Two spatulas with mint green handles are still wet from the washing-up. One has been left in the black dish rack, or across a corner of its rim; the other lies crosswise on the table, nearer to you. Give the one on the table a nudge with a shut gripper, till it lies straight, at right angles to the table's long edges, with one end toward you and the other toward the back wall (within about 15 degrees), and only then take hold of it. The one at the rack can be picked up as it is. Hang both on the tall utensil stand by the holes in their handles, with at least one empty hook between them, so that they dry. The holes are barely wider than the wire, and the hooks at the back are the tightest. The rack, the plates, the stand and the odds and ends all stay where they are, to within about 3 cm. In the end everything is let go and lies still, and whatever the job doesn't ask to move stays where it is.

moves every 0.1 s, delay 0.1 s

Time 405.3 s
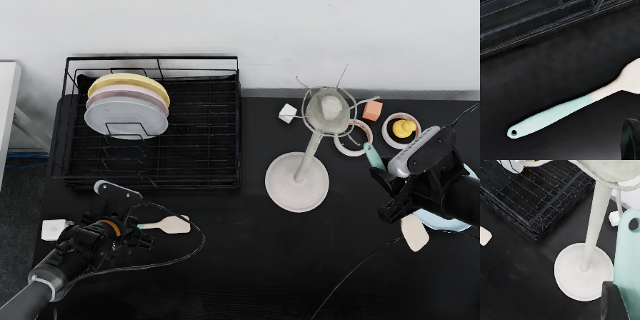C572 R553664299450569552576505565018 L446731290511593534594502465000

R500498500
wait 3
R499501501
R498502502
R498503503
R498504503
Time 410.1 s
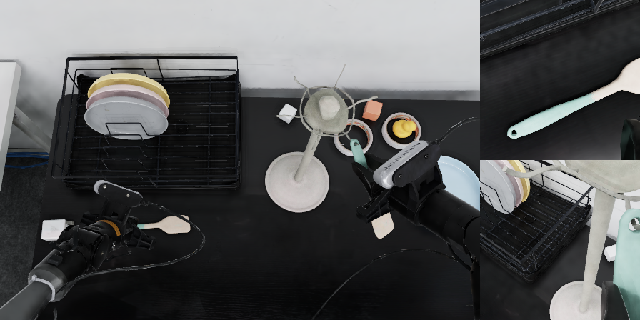C572 R548671304447550568580503560018 L446731290511593534594502465000

R493503501512496509490
R496502503514497509490
R499502504513497508490
R500501505511497506490
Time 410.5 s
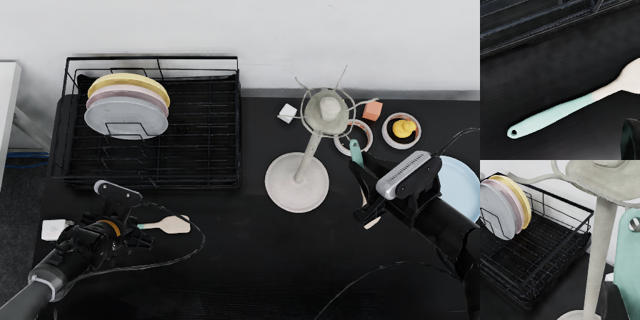C572 R547672305442535574579502561018 L446731290511593534594502465000

R498501504507493504490
R497501504503490502490
R497500502501491502490
R498501500500494501490
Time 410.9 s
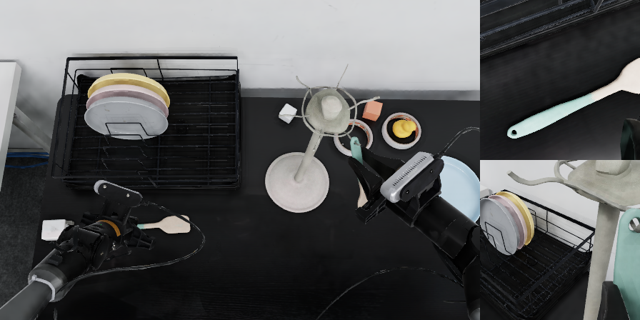C572 R547672307437529572576502565018 L446731290511593534594502465000

R497501498500496500490
R497501497500497499490
R497501498500497499490
R497501498500497499490
R498501498
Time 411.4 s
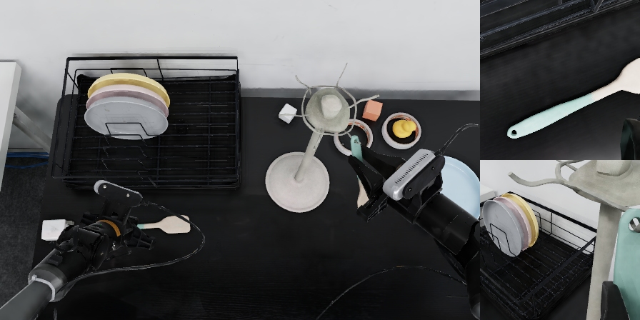C572 R546672307435528571574502567018 L446731290511593534594502465000

R499501498
hold
hold
hold
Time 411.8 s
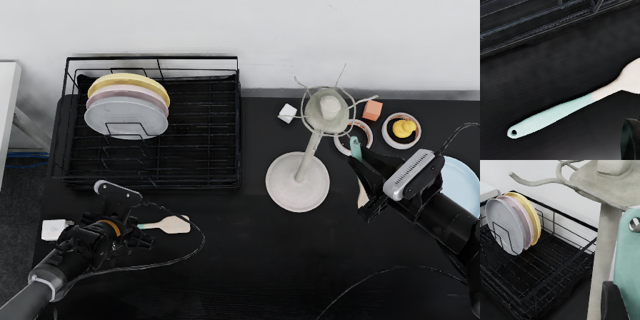C572 R547672307435529570574502568018 L446731290511593534594502465000

hold
R499500499500499500526
R499500499500499500526
R499500500500500500519
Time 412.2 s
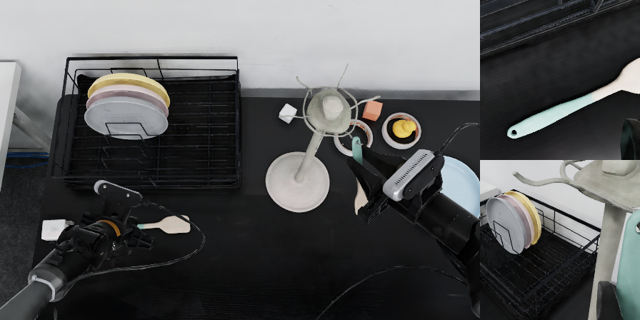C572 R546673307434530569573502569039 L446731290511593534594502465000

R500497501
R501497501
R501497501
R501497501
